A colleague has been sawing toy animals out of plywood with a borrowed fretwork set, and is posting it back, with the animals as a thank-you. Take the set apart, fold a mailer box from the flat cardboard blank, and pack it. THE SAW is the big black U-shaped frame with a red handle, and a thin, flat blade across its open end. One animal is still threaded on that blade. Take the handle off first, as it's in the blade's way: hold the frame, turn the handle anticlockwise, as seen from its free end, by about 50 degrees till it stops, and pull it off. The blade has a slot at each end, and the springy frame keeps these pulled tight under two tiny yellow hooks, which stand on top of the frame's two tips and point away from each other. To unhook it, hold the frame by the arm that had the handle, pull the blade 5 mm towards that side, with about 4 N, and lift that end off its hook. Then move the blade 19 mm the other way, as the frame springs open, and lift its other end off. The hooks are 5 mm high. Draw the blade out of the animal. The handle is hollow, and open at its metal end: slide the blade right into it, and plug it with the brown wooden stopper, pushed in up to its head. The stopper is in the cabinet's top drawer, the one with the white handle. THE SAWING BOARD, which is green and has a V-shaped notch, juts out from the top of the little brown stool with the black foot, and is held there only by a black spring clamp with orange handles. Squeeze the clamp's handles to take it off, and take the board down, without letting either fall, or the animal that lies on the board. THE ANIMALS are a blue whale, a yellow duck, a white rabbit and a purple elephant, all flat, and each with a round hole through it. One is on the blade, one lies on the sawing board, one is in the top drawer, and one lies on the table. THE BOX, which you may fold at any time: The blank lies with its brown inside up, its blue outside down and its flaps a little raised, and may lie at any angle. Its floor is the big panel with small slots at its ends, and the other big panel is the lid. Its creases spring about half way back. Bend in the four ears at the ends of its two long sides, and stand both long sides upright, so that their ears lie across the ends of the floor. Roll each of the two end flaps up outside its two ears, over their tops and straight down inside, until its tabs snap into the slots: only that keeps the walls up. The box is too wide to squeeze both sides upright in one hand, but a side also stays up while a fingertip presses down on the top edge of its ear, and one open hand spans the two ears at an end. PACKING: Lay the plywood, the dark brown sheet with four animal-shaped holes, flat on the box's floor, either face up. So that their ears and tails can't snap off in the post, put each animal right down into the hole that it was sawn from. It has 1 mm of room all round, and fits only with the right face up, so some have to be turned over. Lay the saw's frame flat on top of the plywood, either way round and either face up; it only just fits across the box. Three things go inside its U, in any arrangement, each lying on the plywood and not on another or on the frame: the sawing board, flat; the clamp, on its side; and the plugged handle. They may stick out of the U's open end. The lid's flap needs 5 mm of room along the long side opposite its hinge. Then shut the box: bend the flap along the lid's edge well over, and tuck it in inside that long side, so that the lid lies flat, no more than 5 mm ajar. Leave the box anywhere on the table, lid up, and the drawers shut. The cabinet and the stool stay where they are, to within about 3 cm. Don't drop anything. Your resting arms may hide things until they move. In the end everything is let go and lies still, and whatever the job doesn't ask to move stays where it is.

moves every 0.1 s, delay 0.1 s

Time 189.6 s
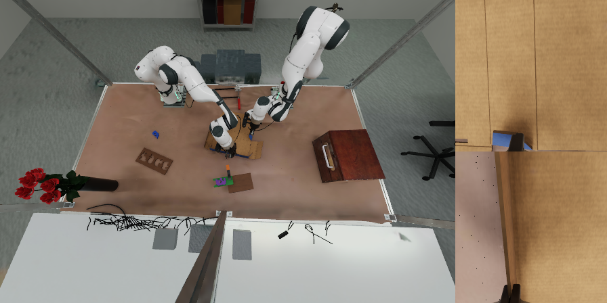C572 R512759324532594491527500596004e426649418 L543755367491599489525513596000e604604427

R499539509 L494473488
R499539509 L498474487502500501540
R499539509 L501478488502502501540
R499539509 L504488490503503500540
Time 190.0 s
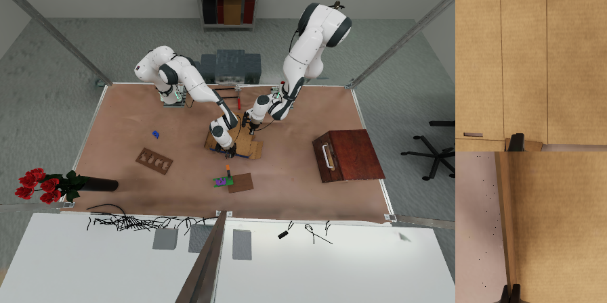C572 R512759324532594491527500596004e426649418 L543750365492599489523513596006e606603429

R499539509 L505496491504504500540
R499539509 L505502492505504500540
R499539509 L504504491506504500540
R499539509 L503505491506504500539
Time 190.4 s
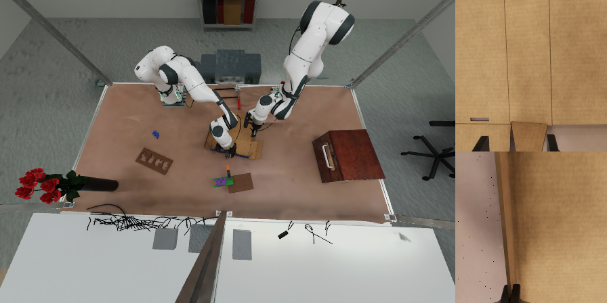C572 R512759324532594491527500596004e426649418 L547748363493599491525510596061e608602430

R499539509 L501505490506504500526
R499539509 L500506490505504500514
R499539509 L499508489506504500500
R499539509 L496513490505504501500
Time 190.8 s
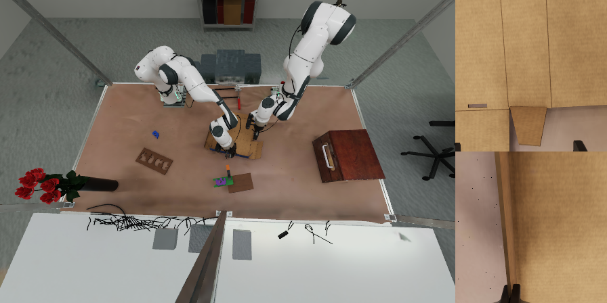C572 R512759324532594491527500596004e426649418 L551748361496600494528507596088e609602429

R499539509 L494518491505503502500
R499539509 L491525493505502502500
R499539509 L489530493504502502500
R499539509 L487531492503502503500
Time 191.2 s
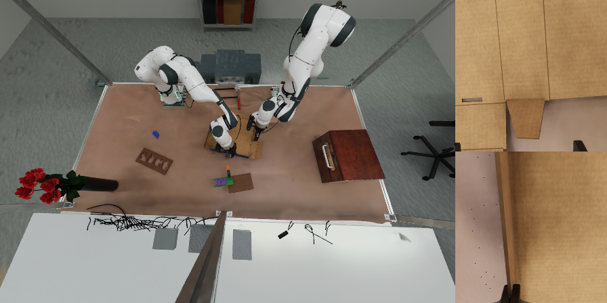C572 R512759324532594491527500596004e426649418 L553751361496600497529504596087e608603426

R499539509 L488530491502502503500
R499539509 L490525490501502502500
R499539509 L491520489
R499539509 L491514489
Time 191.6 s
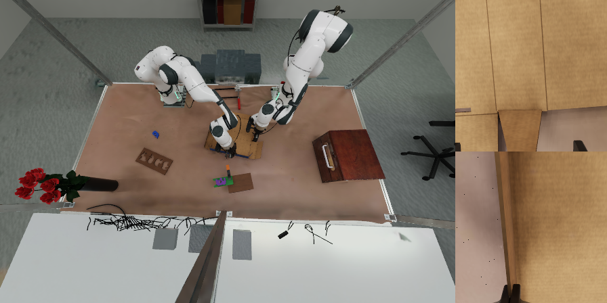C572 R512759324532594491527500596004e426649418 L552757361495600498529503596087e607606422

R499539509 L490510489
R499539509 L489508488
R499539509 L489507486
R499539509 L489507484
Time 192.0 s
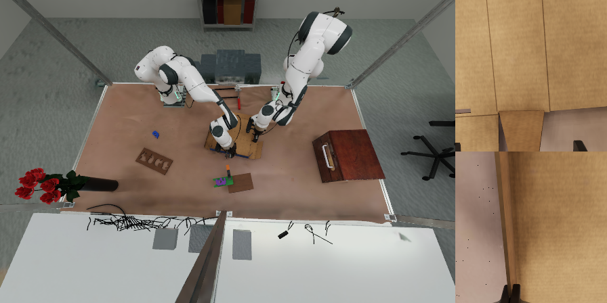C572 R512759324532594491527500596004e426649418 L552758361495600498529503596087e607607421

R499539509 L489508483
R499539509 L489509483499502501500
R499539509 L490509483
R499539509 L490509484
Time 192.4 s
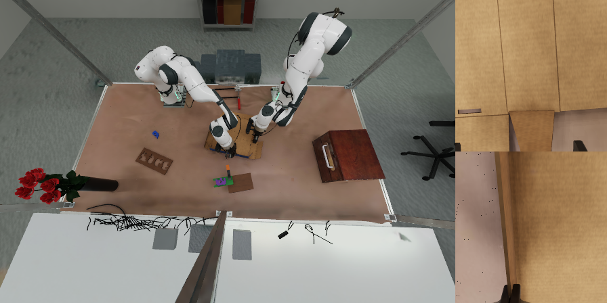C572 R512759324532594491527500596004e426649418 L551757358495600497529504596087e606607420

R499539509 L489509484
R499539509 L489509486
R499539509 L490509488
R499539509 L491509490
